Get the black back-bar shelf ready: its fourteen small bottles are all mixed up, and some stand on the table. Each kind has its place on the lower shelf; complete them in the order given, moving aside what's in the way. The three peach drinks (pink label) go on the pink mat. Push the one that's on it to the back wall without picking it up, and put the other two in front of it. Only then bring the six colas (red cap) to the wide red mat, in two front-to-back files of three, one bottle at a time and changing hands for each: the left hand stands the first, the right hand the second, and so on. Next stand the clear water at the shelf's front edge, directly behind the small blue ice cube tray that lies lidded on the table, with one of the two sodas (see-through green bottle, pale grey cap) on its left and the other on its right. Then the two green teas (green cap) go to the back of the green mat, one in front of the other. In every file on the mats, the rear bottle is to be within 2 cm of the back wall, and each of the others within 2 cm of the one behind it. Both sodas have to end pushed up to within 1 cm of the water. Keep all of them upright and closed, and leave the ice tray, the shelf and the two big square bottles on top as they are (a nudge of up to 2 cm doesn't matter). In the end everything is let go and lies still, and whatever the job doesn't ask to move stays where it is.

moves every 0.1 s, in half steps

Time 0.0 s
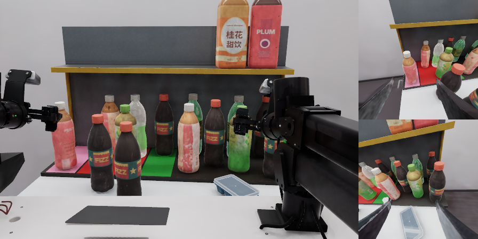C516 R551550424496528596599514500088 L416545432521521596597505478088

L497496503496502499467
L496492507492502500467
L496480511485508500480
L493474517483512501500
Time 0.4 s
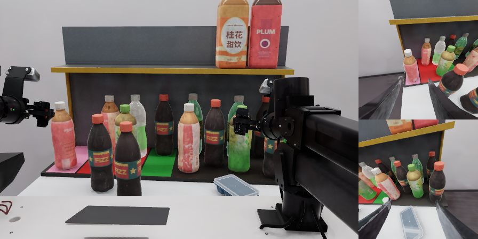C516 R551550424496528596599514500088 L414544434521530593597503477055

L487478528480518502482
L485486535476524503483
L482494545480528504491
L481502549486532504500
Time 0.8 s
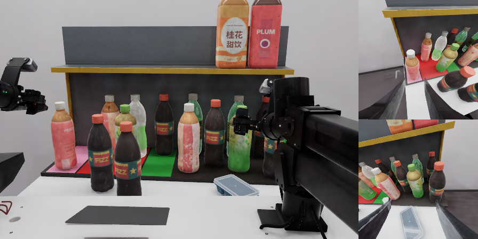C516 R551550424496528596599514500088 L409544441531546583594499466038

L479514550494532505500
L479518550500532506500
L486516540505526506500
L491514531505522504500
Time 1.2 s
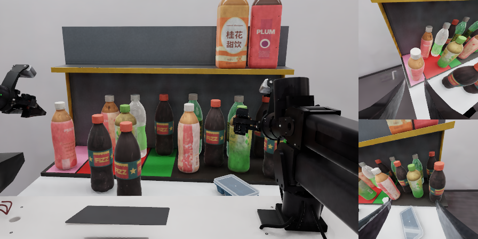C516 R551550424496528596599514500088 L404549449543550575587498451038

L499504516506514502500
L502494507506508502500
L506490502504504499500
L506492502
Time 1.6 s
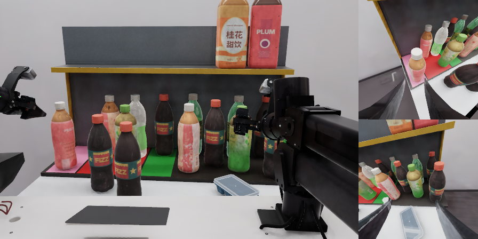C516 R551550424496528596599514500088 L403550451545550574586499449038

L504492501
L504492499
L504494499
hold
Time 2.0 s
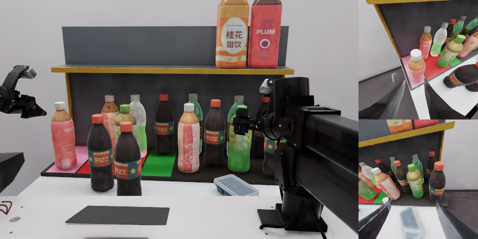C516 R551550424496528596599514500088 L404549451546549574585499448038

hold
hold
R496494501497498495467 L501518502
R491488503492496491467 L503536505
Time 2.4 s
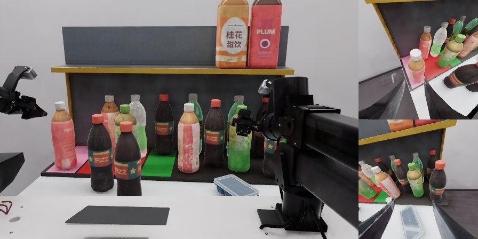C516 R551551424495530595599513501067 L404551451546548574585499447038

R484474505489496488480 L506566508
R479468508488496486500 L505584512
R456460514481492486500 L502592515
R437454521475490486500 L500588519505498504500
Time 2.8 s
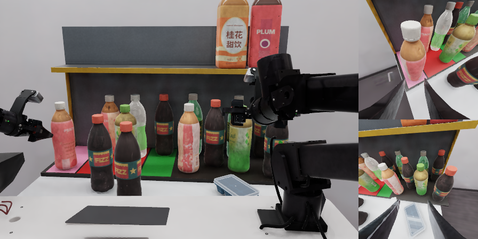C516 R543545426491542590600505507056 L406568452548550572584497446038

R408460533483488488500 L500582519507498504500
R392472540489486488500 L500578519507496504500
R380482545497488495500 L500560519505496504500
R376480550504490501500 L500544519505496504500
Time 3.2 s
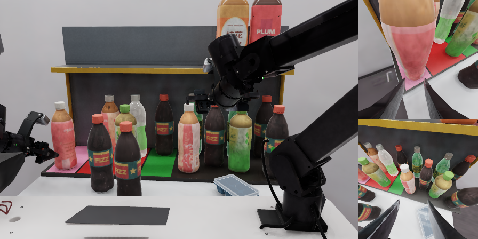C516 R520542433485552584598497520056 L408582455547549573584499446038

R374484551507490504500 L503530518
R371484553508488507500 L504526516
R371486553510488507500 L504516520
R371488553510488507500 L504510522500492500500
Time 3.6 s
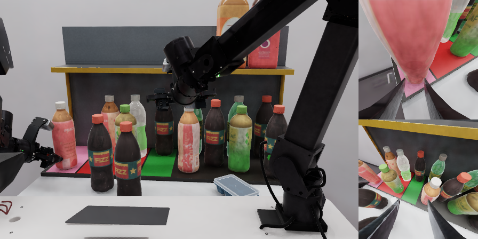C516 R495543442476551583596498529056 L409586459547548574585500447038

R374488551509488505500 L505506525498490499500
R374488551509486505500 L502504528498486499500
R392492546507488504500 L500502535499482502500
R406496540505488504500 L498502541499478502500
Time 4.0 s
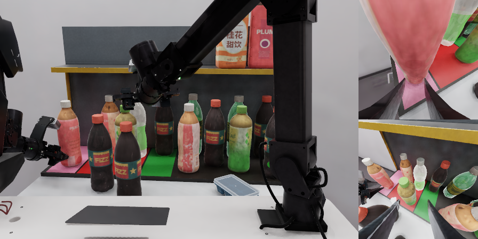C516 R473544452468548582593498537056 L411587464542548577588500452038

R434496532505492504500 L496500547499476502500
R451496525503494503500 L494500548500474500500
R473492515 L494500548500474500500
R488488505 L492500546499476502500
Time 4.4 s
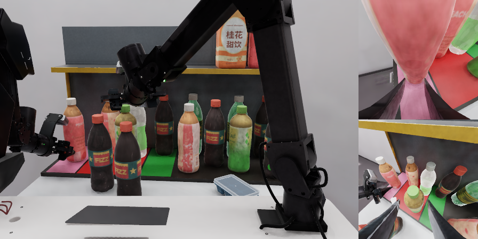C516 R465545456466547581592499539056 L412587473534548581592499462038

R496490501 L492500546499476502500
R498490501 L492502546499474502500
R498490501 L492502546499474502500
R498492499 L493502544500474500500
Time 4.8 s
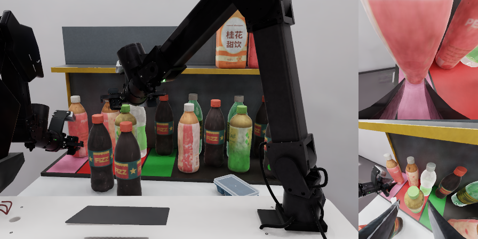C516 R465545456465547581592499540056 L413586482524548585596500473038

R498492499 L491504543498480499500
R498494499 L488504545498484501500
R500494500 L488502545499490502500
R500496500 L488504545499492502500
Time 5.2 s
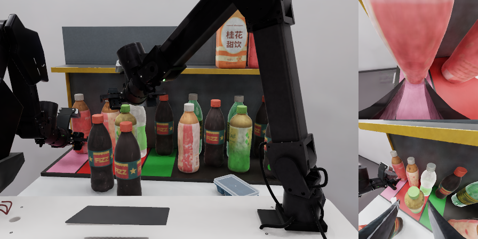C516 R465544456465547581592499540056 L414586491520547586597499477038

L489504534499494502500
L490504524498494501500
L490504512498494501500
L489504503498494501500
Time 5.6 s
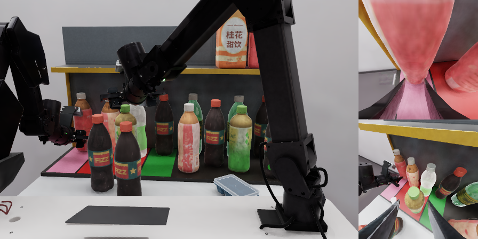C516 R465544456465547581592499540056 L414586495520548586597499478038

L490504499499494502500
L490506499499494502500
L489504501499494502500
L490504499499494502500
L490502499499494502500
L489502501
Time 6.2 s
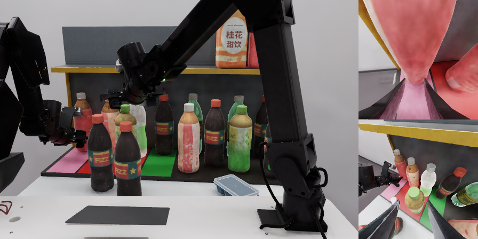C516 R465544456465547581592499540056 L414587495519548586598499479038

L494502500
L494500500
L494500500
L496500501
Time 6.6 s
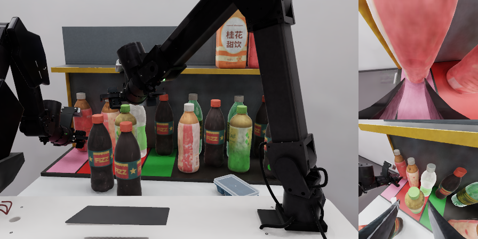C516 R465544456465546581592499540056 L413587495518548586598500480038

hold
hold
R491510516
R482520532
R481530540501500498488
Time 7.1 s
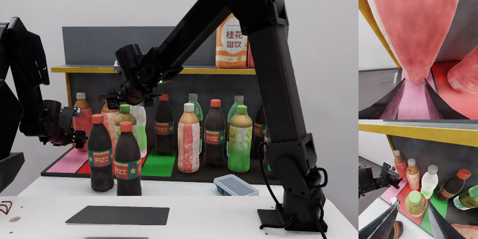C516 R462546459465546582592499540053 L413587495517548586598500480038

R486532538501500498488
R490518524500498500462
R494506513500498500467
R496502505500500500481 L498506485498502501500
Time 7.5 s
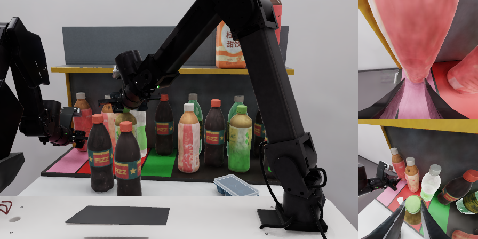C516 R461549463465546581591499540029 L412587494517549586598500481038

R499502504500500500484 L497512468496502501500
R496486507505502506484 L512490468501504498500
R492468512510502509484 L529460480509508497500
R492440514511502512490 L548420481523508494516
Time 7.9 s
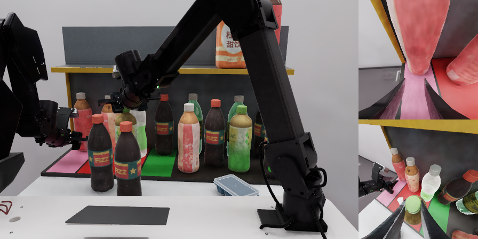C516 R461549463465546581591499540028 L412584489515548587598501483042

R489414515514504515490 L559400472528508492516
R508414500514504515490 L572378470534508492509
R526418483514504517490 L574370470535506490500
R555442456511504512490 L578376476534506492500
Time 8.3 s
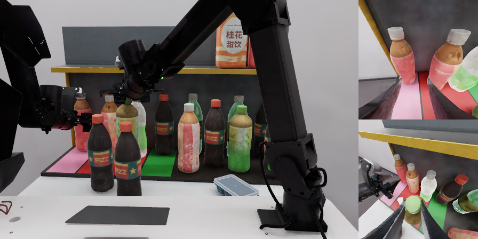C516 R465542459463544582591500541028 L423562484518528594598501481054

R574462437510504509490 L577388482532504491500
R585470428510506509490 L578408492530502492500
R586468430511506512490 L579418501527502494500
R586470430510506514490 L568442510522502496500
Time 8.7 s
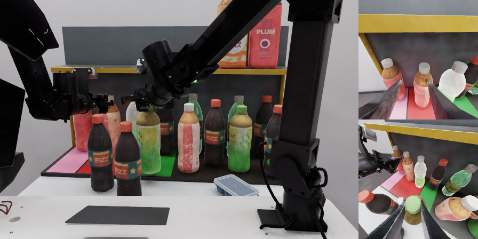C516 R482543442463546581591499542028 L437546484517510598598501482054

R586474430510508514490 L555462513518502497500
R578484436509508513490 L533486508509502499500
R572494442507508511490 L521494500504504501500
R554500460508506509490 L513496498502506501500
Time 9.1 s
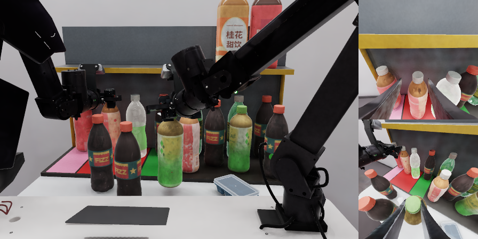C516 R497545428463545581591500542028 L440543486515504599599500485054

R539502474508506509490 L516498496502508501500
R518502495507506511490 L516498496502508501500
R502500507509508511490 L514498496502508501500
R499498510506506508490 L514500496500506500500
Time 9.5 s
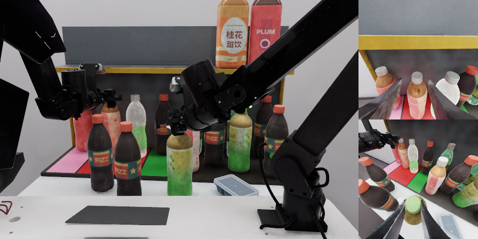C516 R501552424463546581591499542028 L441542485516503599599500483054

R502496507503506505490 L509500497
R505500506502504501527 L505502497
R506506502499504498527
R506508502499504498520
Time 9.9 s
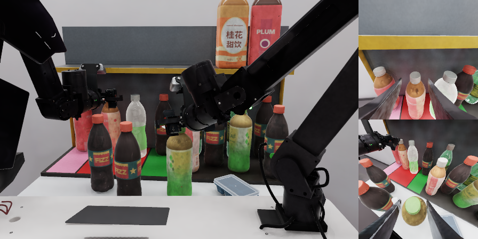C516 R501551424464545582591499541053 L442542485518503598598500482054

R506510500
R506508500
R506508500
R506508502
R506510502
R504508501
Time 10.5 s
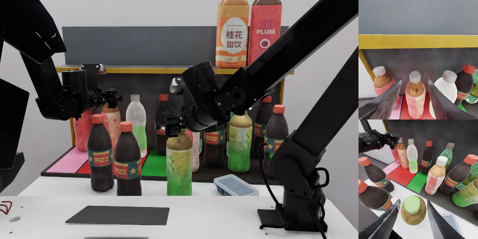C516 R502552424464546582591499541054 L442542485518504598598500482054

R502504499
hold
hold
hold
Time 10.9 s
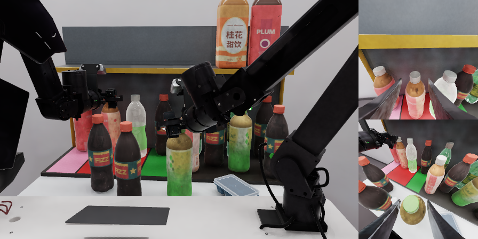C516 R502552424465546582592499540054 L442543485518504598598500482054

hold
R498486508 L502508520
R493472515504498501500 L505520539502500501500
R492454533507498504500 L506526544502500501490
R495446544511496505500 L504522541502500499490
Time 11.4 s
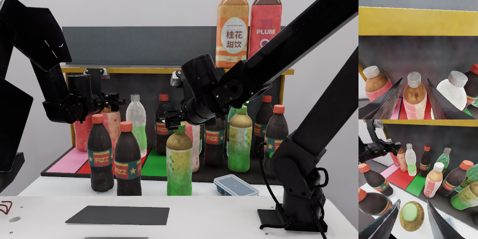C516 R502547428465543583592499539054 L443547491518504598598500482047

R511450568515494505500 L503506526504500499462
R526458585519492506500 L500500513502500499467
R531472589521492506500 L499496504502500499481
R529480582520490508500 L499496502502500501485
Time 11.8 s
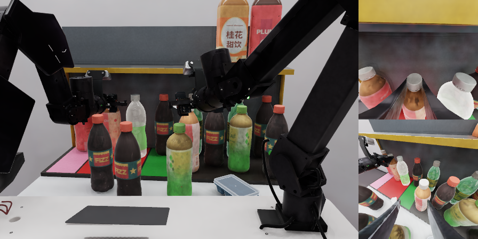C516 R509543444464535587592499538054 L443548493518504598598500482028

R520488565517490507500 L501478504509500497485
R510488549515490507500 L501460504514500494485
R498486527511492504500 L501430504519500493490
R493484510508494502500 L500404506521500492490
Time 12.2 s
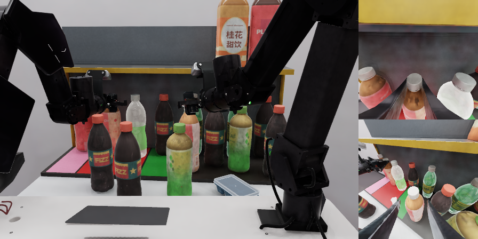C516 R512543452462530587591500540054 L443547493518504598598500482028

R493486502506496502500 L477402493523500492490
R493490502 L456410478523498492490
R493492502 L419432463521498494490
R496492501 L394442455518498495490
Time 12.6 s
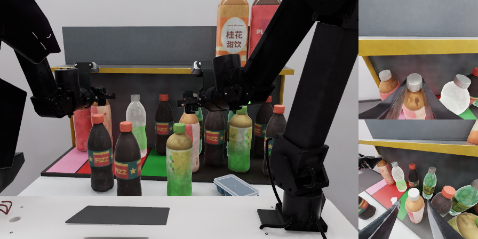C516 R512543452461529588591500541054 L433542488518503598598500482028

R496494501 L392448469522498496490
R498496501 L404450487523500499490
R500496500 L437456502523504499490
R500498500 L459462511523504499490
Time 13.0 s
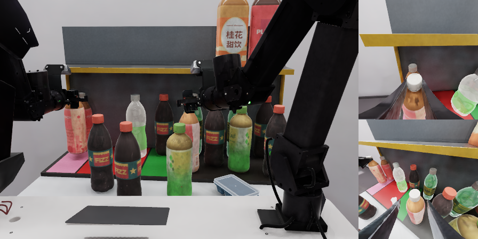C516 R512542452460528587591499542054 L415543485516503599599501484028

L484470510523504499490
L498478506521502498490
L503482503515502498490
L500486500509502499490
